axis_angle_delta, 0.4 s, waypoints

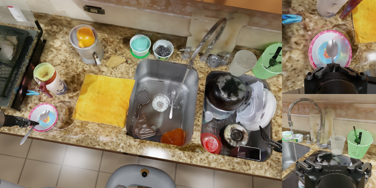R 418 -474 423, 90 34 -29, 36 -93 2, 102. L 276 552 300, 18 -35 -92, -13 -94 33, 7. Camera 162 33 1265, 33 5 -94, 16 -99 0

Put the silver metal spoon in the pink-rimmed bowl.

left position: 0.0 0.0 -0.8; rotation: 0.63 -0.67 -0.40 0.1; gripper: 0.0
